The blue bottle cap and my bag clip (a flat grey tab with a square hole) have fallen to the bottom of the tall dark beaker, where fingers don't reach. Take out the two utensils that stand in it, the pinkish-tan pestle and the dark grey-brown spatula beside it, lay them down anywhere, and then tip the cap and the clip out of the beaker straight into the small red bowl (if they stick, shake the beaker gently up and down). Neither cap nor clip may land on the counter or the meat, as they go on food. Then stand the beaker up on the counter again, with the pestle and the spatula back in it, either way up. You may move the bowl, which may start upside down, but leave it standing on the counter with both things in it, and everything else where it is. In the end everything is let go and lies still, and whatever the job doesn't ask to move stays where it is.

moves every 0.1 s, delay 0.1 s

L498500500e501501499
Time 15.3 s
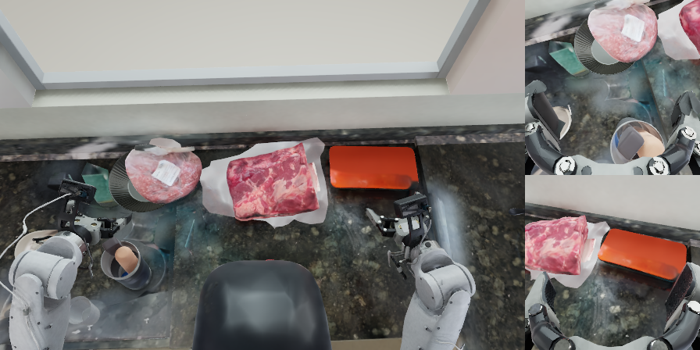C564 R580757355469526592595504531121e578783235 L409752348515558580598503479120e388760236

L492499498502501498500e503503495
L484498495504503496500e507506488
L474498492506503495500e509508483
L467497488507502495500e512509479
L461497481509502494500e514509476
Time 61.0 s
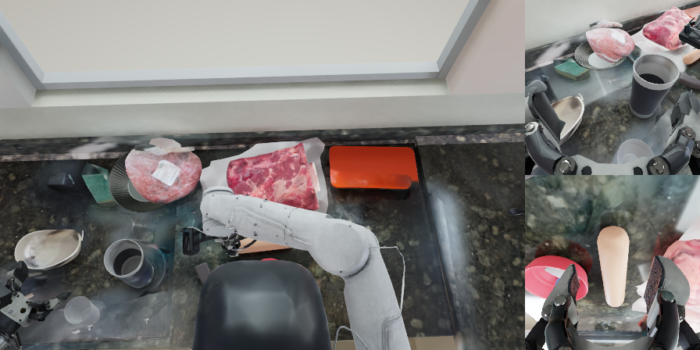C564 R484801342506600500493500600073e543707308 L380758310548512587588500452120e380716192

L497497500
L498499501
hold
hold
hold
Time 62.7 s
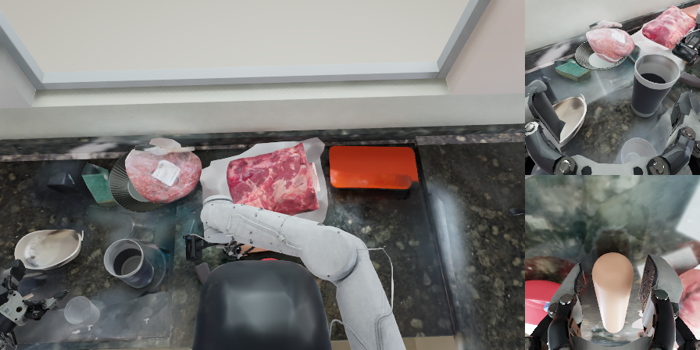C564 R484814342508600500491501600051e539716308 L379757310549512586587500451120e379716193

R500500500500501501460
R500485500500500501460
R499470500500500501460
R486457499502503507490
R474454496503505513490
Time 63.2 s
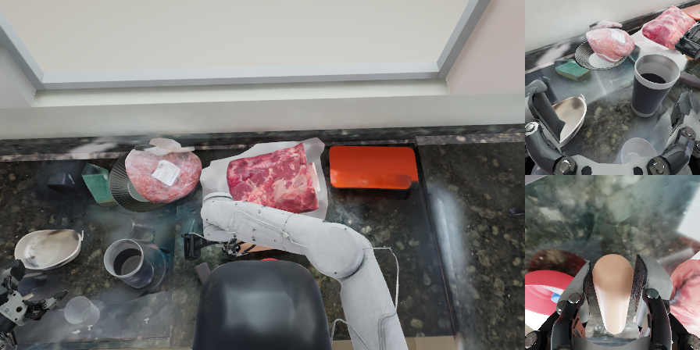C564 R483808341506600499492501600042e542713309 L379757310549512586587500451120e379716193

R467453492503505517490
R466454491503506518490
R465454490503506519490
R465454490503506519490
R466455490502506519490
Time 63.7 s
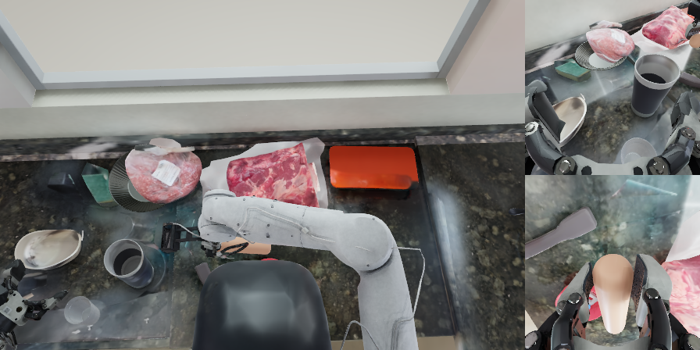C564 R466786336476597505504496600042e551703310 L379757310549512586587500451120e379716193

R466455490502506519490
R466455490503506519490
R465454489503506519490e509502501
R465454489503506519490e506505501
R465455488502506519490
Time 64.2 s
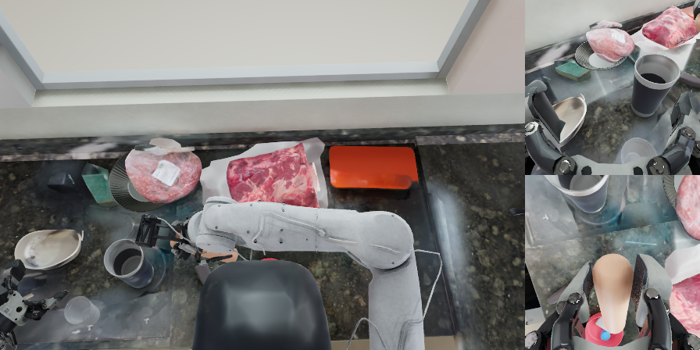C564 R448764330446583513517496598042e557701310 L379757310549512586587500451120e379716193

R466456488502505518490
R465456489503505518490
R465456488503506519490
R466457487503505519490
R468464490503504519490
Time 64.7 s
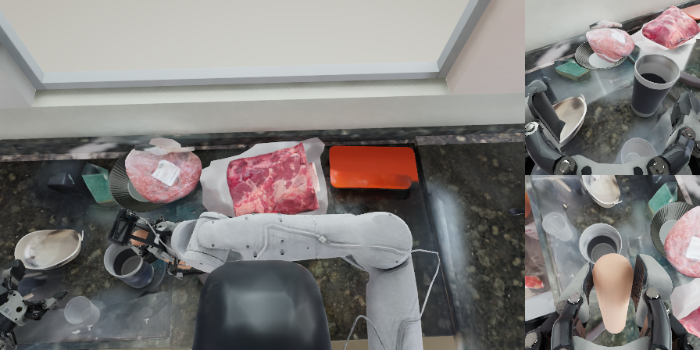C564 R430743325424560524529499596042e556703310 L379757310549512586587500451120e379716193

R469471493503503519490
R473482497504502518490
R478489500504501516490
R486496502503501510490
R489499504503501509490
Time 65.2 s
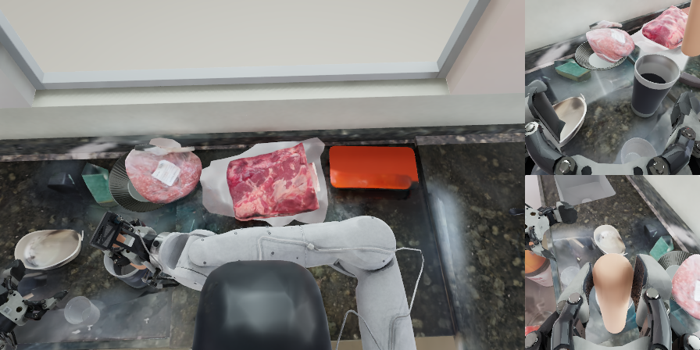C564 R416732323410533530532503595042e551712310 L379757310549512586587500451120e379716193

R489499504503501510490e495521499
R491502503502501508490
R492501502502500507490
R494499503502500506490
R495500503502500505490
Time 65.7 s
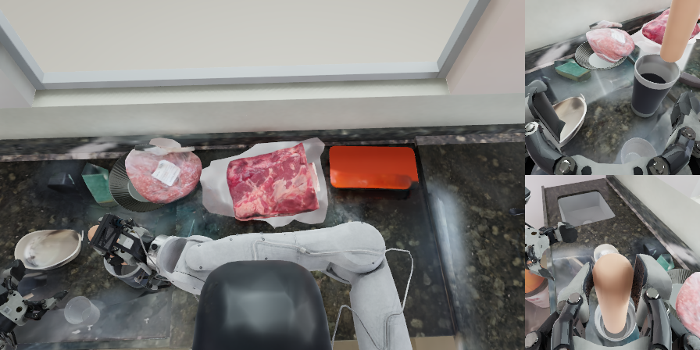C564 R411732325407518532533503594042e548719310 L379757310549512586587500451120e379716193

R494500502502500505490
R493500502502500505490
R495500501502500504490
hold
hold
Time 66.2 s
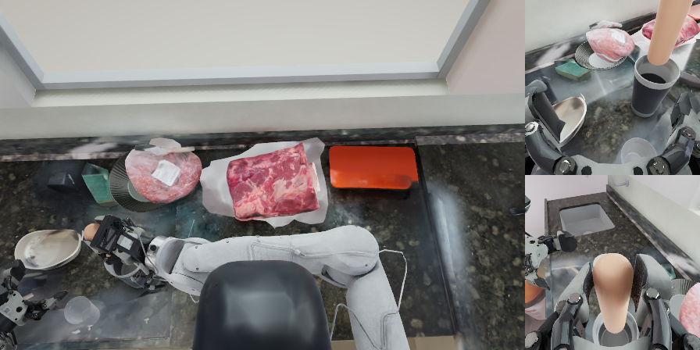C564 R408733326406510532533503594042e546723309 L379757310549512586587500451120e379716193

R500497500
R500497500
R500498500
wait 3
R500503500
R499506501
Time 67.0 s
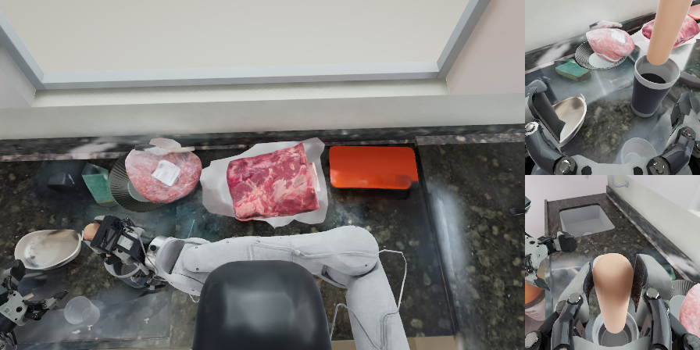C564 R408732326406509532533502594042e546724309 L379757310549512586587500451120e379716193

R498514502
R498519502499501501490
R499525501
R499529500
R500530500
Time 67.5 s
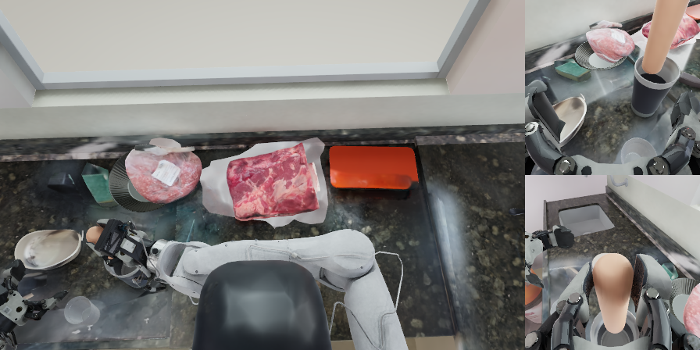C564 R408740327406508533533503594042e546728308 L379757310549512586587500451120e379716193

R500531500
R500531500
R500531500
R500531499
R500531499
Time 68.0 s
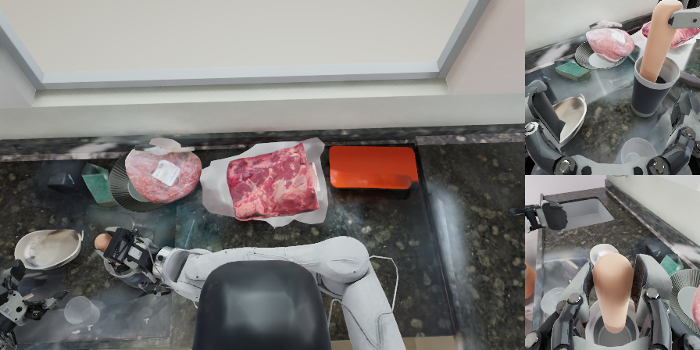C564 R408754327406508533533503594042e545735306 L379757310549512586587500451120e379716193

R500531499
R500530500
R500525500
R500521499
R500514499
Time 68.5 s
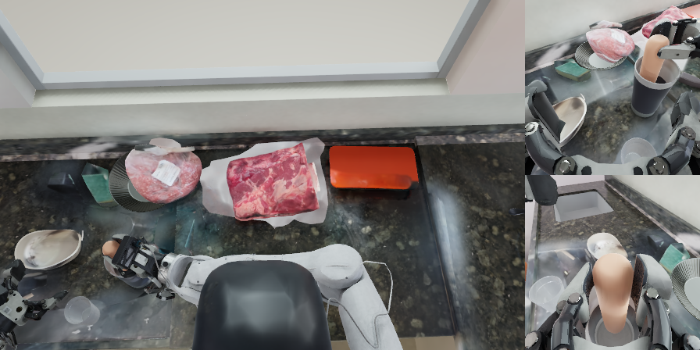C564 R408766327406508533533504594042e544741303 L379757310549512586587500451120e379716193

R500511499
R499505500500500499532e500507497
R499503499500499499532e500506497
R500501500500500500527
R502503501500501500509
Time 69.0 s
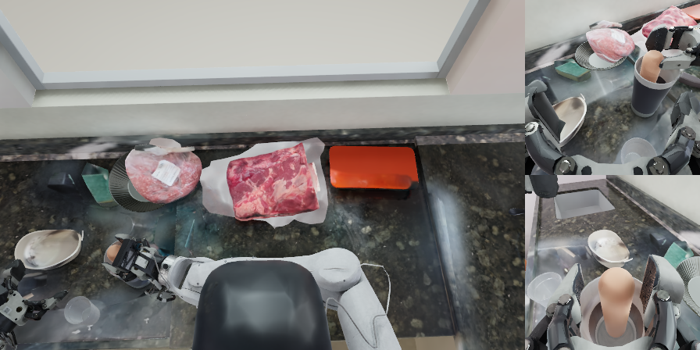C564 R407769326406508532532503595067e544743302 L379757310549512586587500451120e379716193

R507499500
R512494497
R521484493
R529476490
R525479492
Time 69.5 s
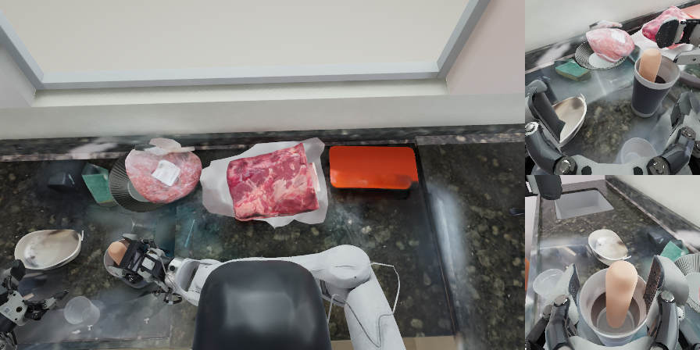C564 R413765324406508533533503594072e549742304 L379757310549512586587500451120e379716193

R517485494
R508493497
R503498500
R501501502
R501501501
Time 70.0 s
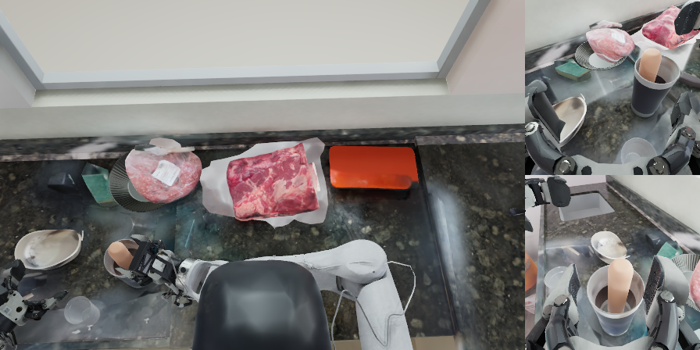C564 R419760322406508533533503594072e556739306 L379757310549512586587500451120e379716193

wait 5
R503504501497501497494
R507508501495503494494
R511510501492505491500
R514514500489506489500
R515514501488506488500
R516515501488506488500
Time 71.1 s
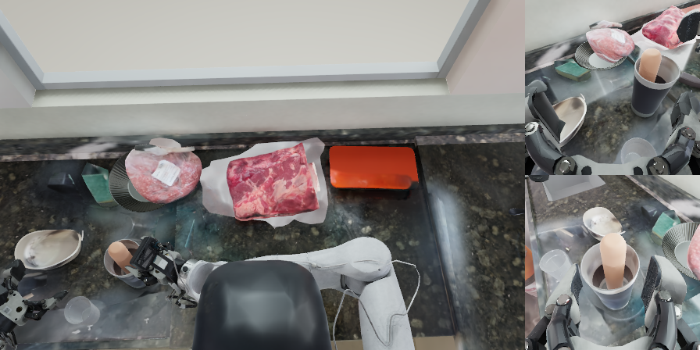C564 R426768323413531538543512589067e557736307 L379757310549512586587500451120e379716193

R515513501488507488500
R515514501488507487500
R514513500489506488500
R514514501489506488500
R514515502488507487500
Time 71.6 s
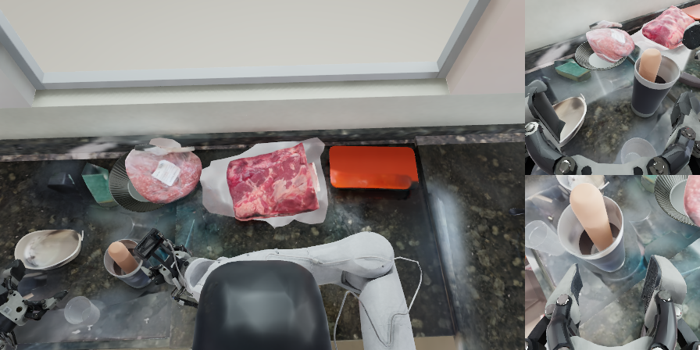C564 R434776323427557538556518581067e557732308 L379757310549512586587500451120e379716193

R514514502488507487500
R514514502489507488500
R514514502489507488500
R514515502488507487500
R515514503488507487500
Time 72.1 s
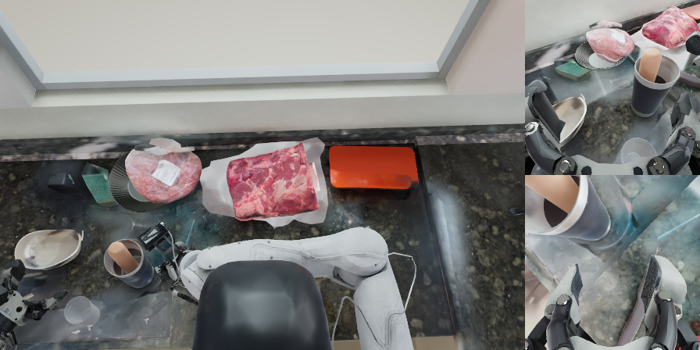C564 R443784323449580531570519568067e552727309 L379757310549512586587500451120e379716193

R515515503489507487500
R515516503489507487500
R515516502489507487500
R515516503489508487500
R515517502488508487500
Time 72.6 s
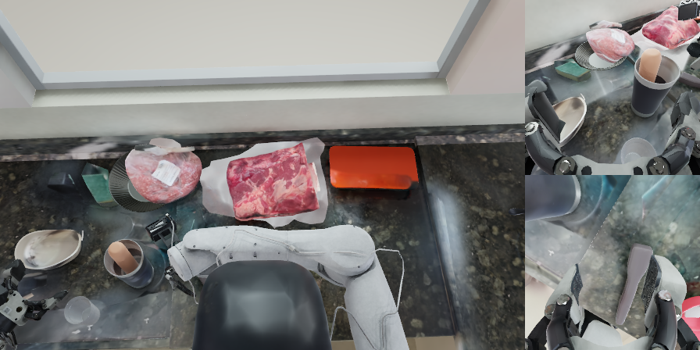C564 R451792323473595516582514555067e544721309 L379757310549512586587500451120e379716193

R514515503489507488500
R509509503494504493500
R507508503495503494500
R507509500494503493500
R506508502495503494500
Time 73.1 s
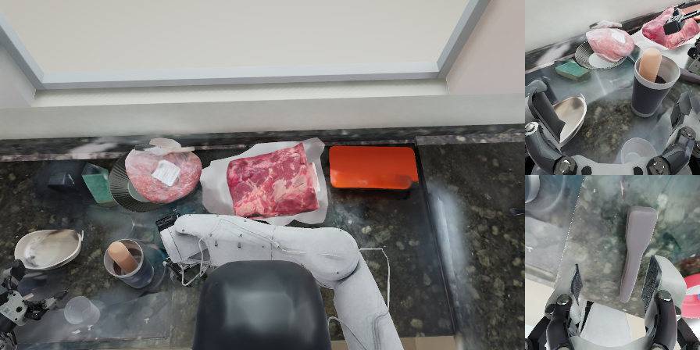C564 R457798323491600502589507545067e537719307 L379757310549512586587500451120e379716193

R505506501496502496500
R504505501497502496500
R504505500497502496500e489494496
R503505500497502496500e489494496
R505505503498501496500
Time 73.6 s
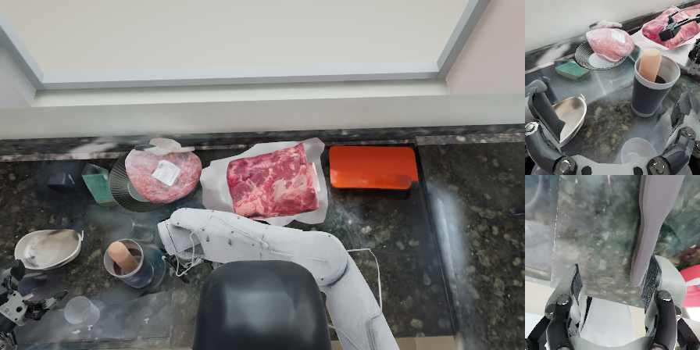C564 R460801324500600495592502540067e531718305 L379757310549512586587500451120e379716193

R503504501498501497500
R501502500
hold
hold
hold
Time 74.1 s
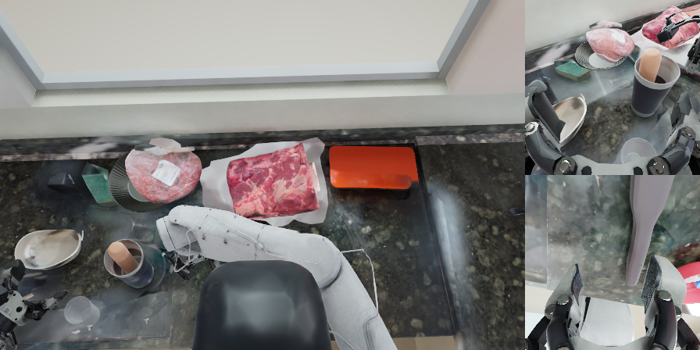C564 R461802324503600493592500539067e529718304 L379757310549512586587500451120e379716193

hold
R500501505501500501500
R501502512503500502500
R502502523507500504500
R503501527508500504500
R502501518505500502500
R501501514504500502500
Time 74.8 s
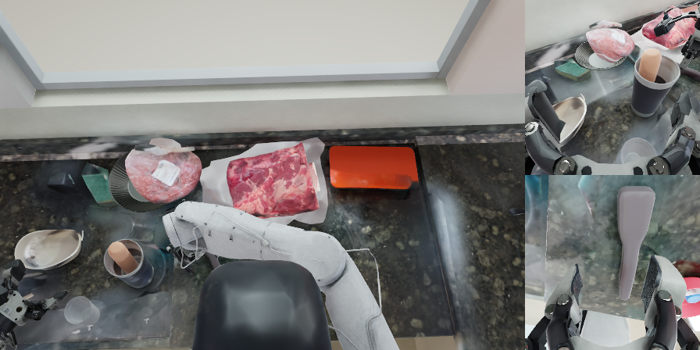C564 R462802332498600501592501539067e531719305 L379757310549512586587500451120e379716193

R501501515504500502500
R502501515504500502500
R501501513504500502500
R501500510503500502500
R501500507
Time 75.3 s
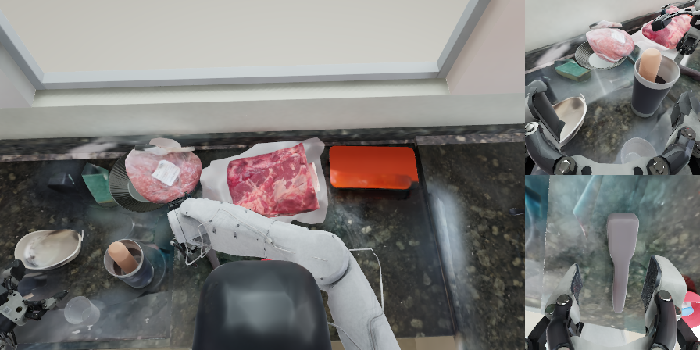C564 R462803339494600508592502539067e533719306 L379757310549512586587500451120e379716193

R501500507502500501500
R501500508503500501500
R501500508
R501501506502500501500
R501500504
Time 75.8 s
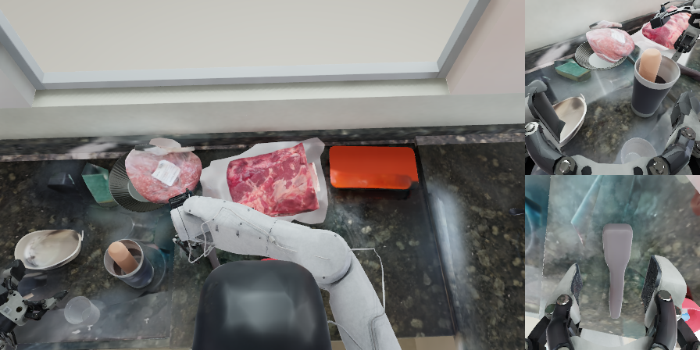C564 R462803342493599511592502539067e534719306 L379757310549512586587500451120e379716193

hold
hold
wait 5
R500505502
R500510502
R500518502500501499500
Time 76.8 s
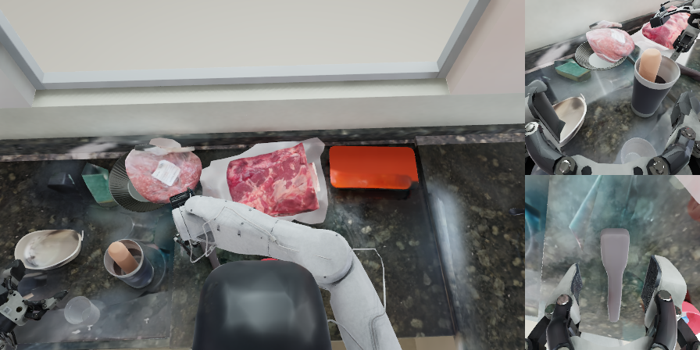C564 R462804343492599512592502539067e534720306 L379757310549512586587500451120e379716193

R499524502
R499522502
R500518500
R500512500
R500508499
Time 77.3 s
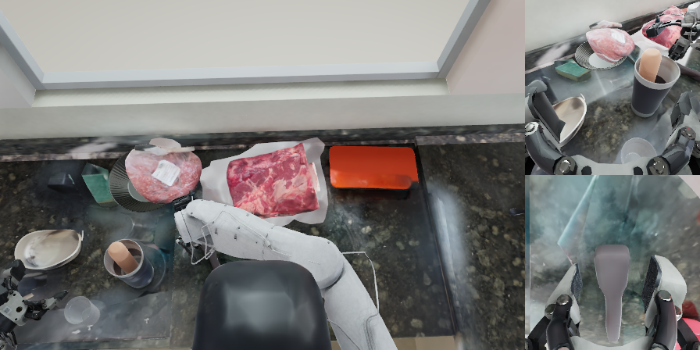C564 R462813344493599512592501538067e531726304 L379757310549512586587500451120e379716193

R499504499500500500460
R499502499500500500460
R499501499500500500460
R500501499500500500465
R499486499500500500466
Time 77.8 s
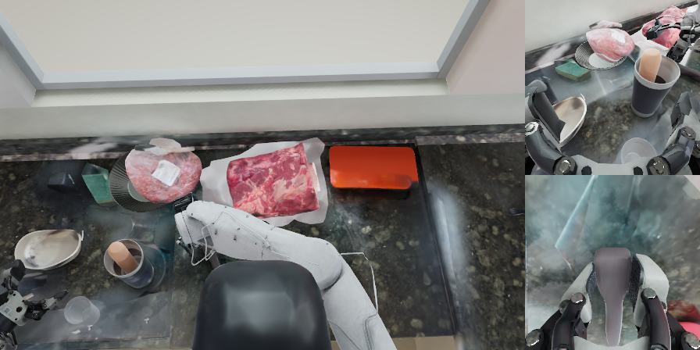C564 R462814344493599513593501538035e533725304 L379757310549512586587500451120e379716193

R499472498500499500466
R494459496505496505490
R489456491509494509490e534485513
R486456485511492511490e535489511
R483457483511491512490
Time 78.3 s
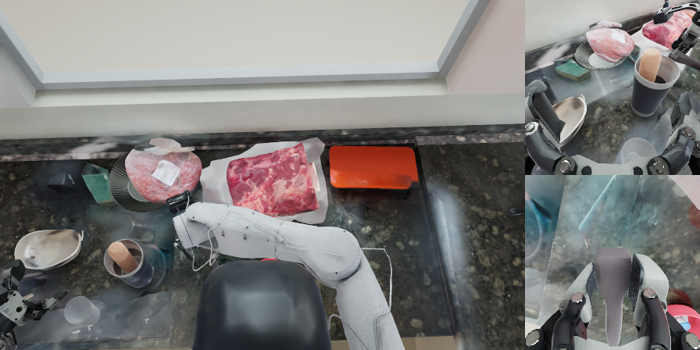C564 R459797341483596522589506545035e541720308 L379757310549512586587500451120e379716193

R484458483512490512490
R484458484513490512490
R485458483512490512490
R485458483512491512490
R485458484512491512490
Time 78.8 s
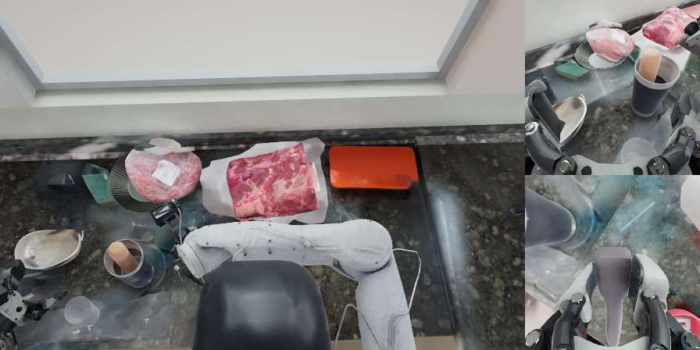C564 R452779334460585536579512559035e553717310 L379757310549512586587500451120e379716193

R485458483512491511490
R485458484513491511490
R485458484513491512490
R486459483512491512490
R485459483512490512490
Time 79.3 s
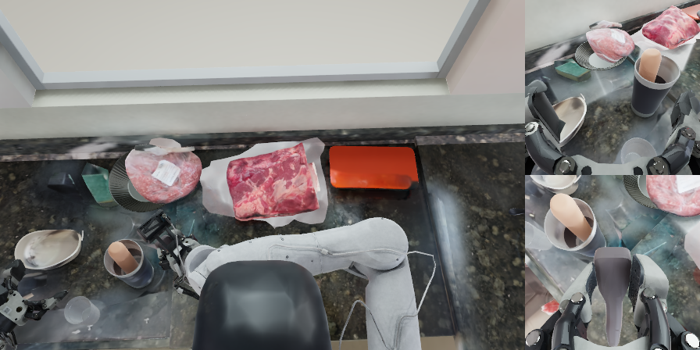C564 R444759326438565545566512574035e559715311 L379757310549512586587500451120e379716193

R485459483512490512490
R486458483512491512490
R485459484513491512490e503493500
R485461485513492512490e501494500
R485469489512493512490
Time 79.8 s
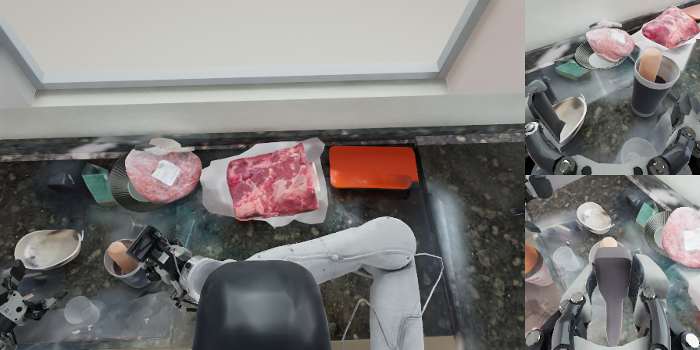C564 R436738318419539544551508586035e561715311 L379757310549512586587500451120e379716193

R484475492511494513490
R483485498510496514490
R482493500508498513490
R489501502504499508490
R491503502503499507490
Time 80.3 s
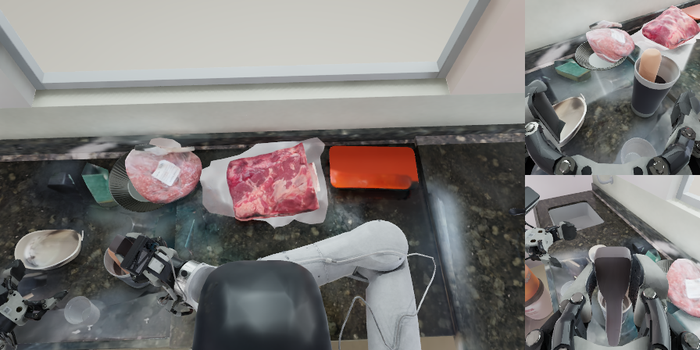C564 R427728317410510543543503590035e559720310 L379757310549512586587500451120e379716193

R491502505504500508490
R491504504503500507490
R492503503502500505490
R493502502502500505490
R494501501502499505490e495517496
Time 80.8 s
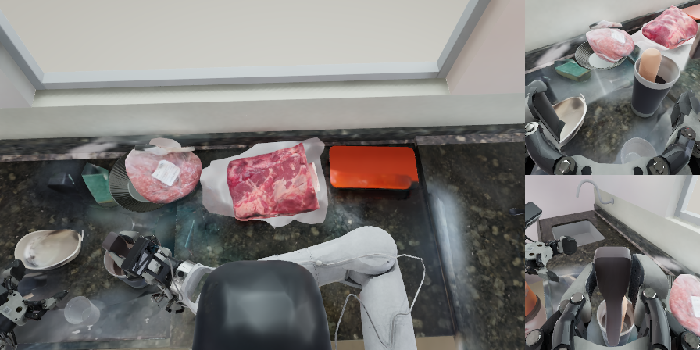C564 R423728319410495543543503590035e556728309 L379757310549512586587500451120e379716193

R494502502502499505490e496517496
R494501504502500505490
R496501502502500503490
R498502500
hold
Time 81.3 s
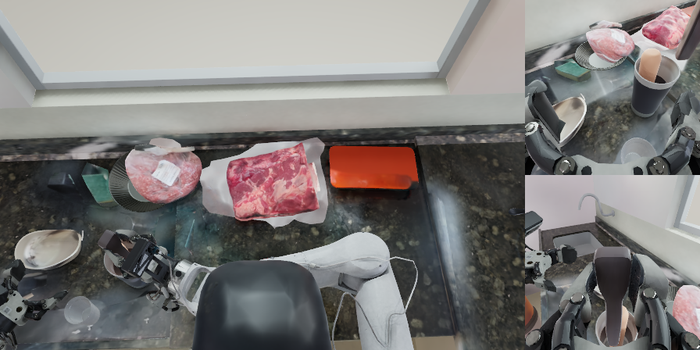C564 R421729320410488542542502590035e555733308 L379757310549512586587500451120e379716193

hold
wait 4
R497502501
R494504503
R492510505
R490514507499500500490
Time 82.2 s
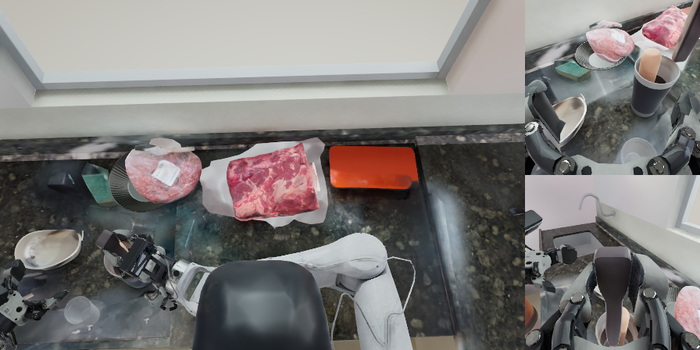C564 R418730321410488542542502591035e553734307 L379757310549512586587500451120e379716193

R494522505
R498527502
R499532500
R500532500
R500532500
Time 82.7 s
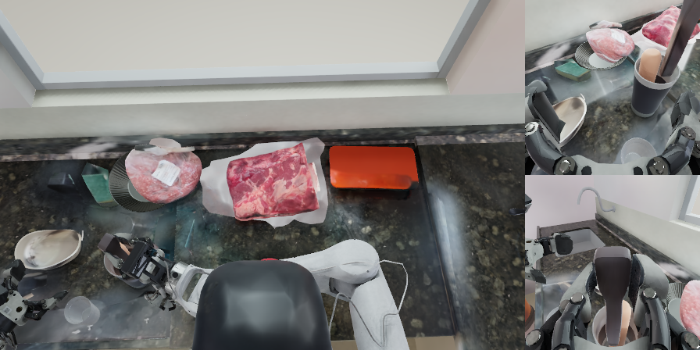C564 R417743322410488542542503591035e551740305 L379757310549512586587500451120e379716193

R500532500e500520491
R500532500e499520490
R501531500
R500520501
R500517500
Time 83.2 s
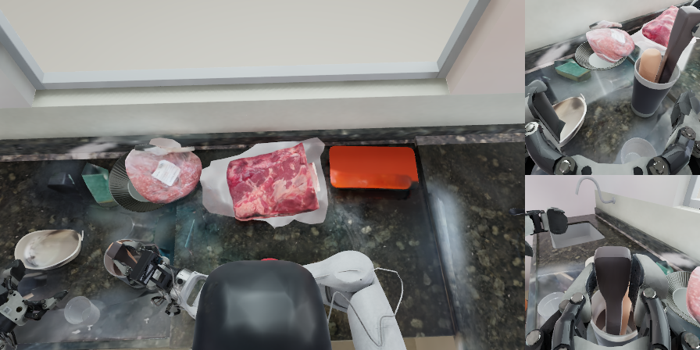C564 R417757322410488542542503591035e551748301 L379757310549512586587500451120e379716193

R500516500
R500519500
R500511500
R500509500
R500509500
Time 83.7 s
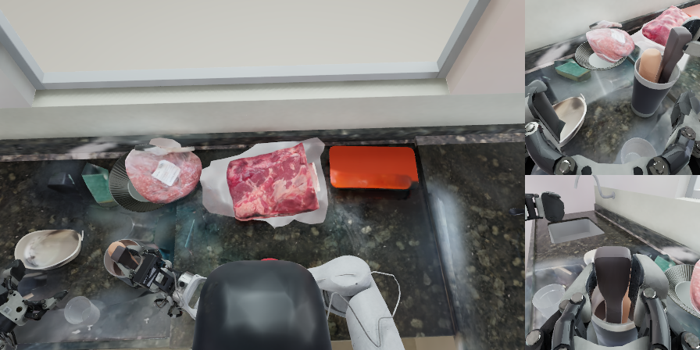C564 R417763322410488542542503591035e550751299 L379757310549512586587500451120e379716193

R500509500
R500507500
R500506500
R500507500
R500507500
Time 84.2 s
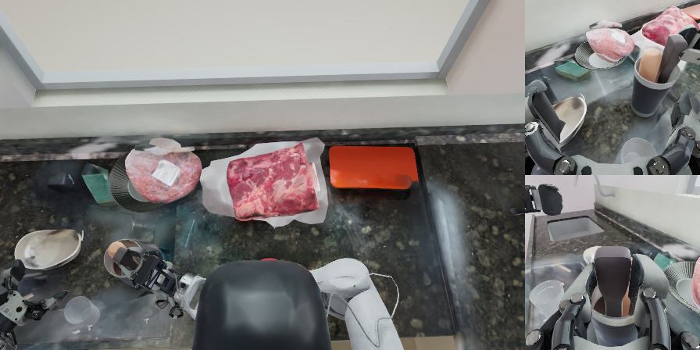C564 R417767322410488542542503591035e550752298 L379757310549512586587500451120e379716193

R500505500
R500502500500500500532
R499500499500500500532
R499500500500500500528
R500501500500500500509
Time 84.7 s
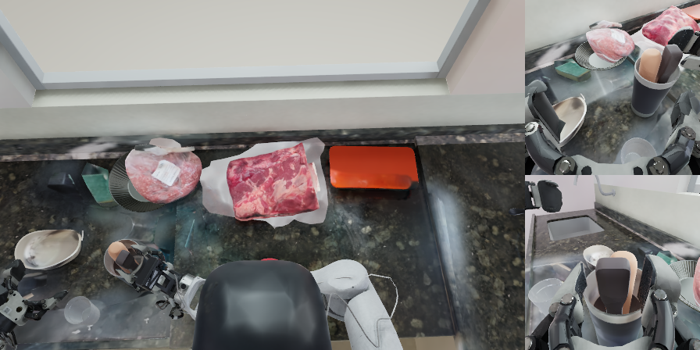C564 R417768322410488542542503591061e550753298 L379757310549512586587500451120e379716193

hold
hold
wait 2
R506495497
R512490495
R522480491
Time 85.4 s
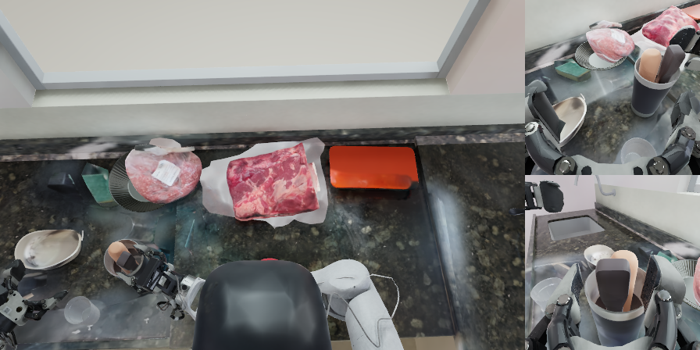C564 R419767320410488542542503591066e553751299 L379757310549512586587500451120e379716193

R530472488500500499500
R531469490498497495500
R529469494497494492500
R526469498497493491500
R524470499496492489500
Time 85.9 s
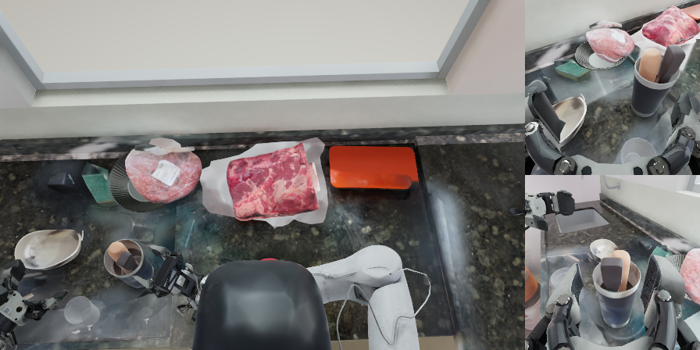C564 R433755316407501536536504593066e568741304 L379757310549512586587500451120e379716193

R518476501497494491500
R513480502499496495500
R506491501500498497500
R502495502
hold
